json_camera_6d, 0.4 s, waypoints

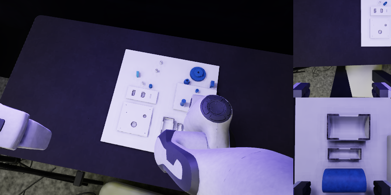R 151 118 756, -1 33 94, 19 -93 33, 78. L -291 83 494, 1 35 94, 98 20 -8, 78. Camera 807, 0 -33 -94
{"right": {"position": [0.151, 0.118, 0.756], "rotation": [-0.982, -0.180, 0.057, 0.189, -0.925, 0.329], "gripper": 0.078}, "left": {"position": [-0.291, 0.083, 0.494], "rotation": [0.215, -0.916, 0.339, 0.977, 0.198, -0.082], "gripper": 0.078}}

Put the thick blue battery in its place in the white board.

{"right": {"position": [0.153, 0.121, 0.771], "rotation": [-0.982, -0.178, 0.059, 0.187, -0.925, 0.330], "gripper": 0.078}, "left": {"position": [-0.291, 0.083, 0.494], "rotation": [0.215, -0.916, 0.339, 0.977, 0.198, -0.082], "gripper": 0.078}}
